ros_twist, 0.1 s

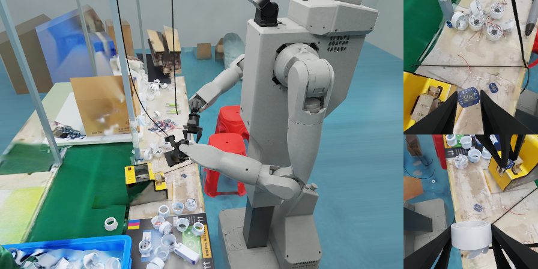R 361 -159 151, 19 71 -68, 97 -23 3, 52. L 466 -40 149, 26 -60 -76, -92 -38 -1, 31. Base. Camera 460 1025 1024, -11 -82 -56, -99 13 0

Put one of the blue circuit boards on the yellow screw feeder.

right_twist: {linear: {x: 0.010, y: 0.030, z: -0.067}, angular: {x: -0.24, y: 0.03, z: -0.22}}
right_gripper: {position: 0.045}
left_twist: {linear: {x: 0.080, y: 0.079, z: 0.007}, angular: {x: 0.05, y: 0.13, z: 0.14}}
left_gripper: {position: 0.024}
cmd_vel: {linear: {x: 0.000, y: 0.000}, angular: {z: 0.00}}
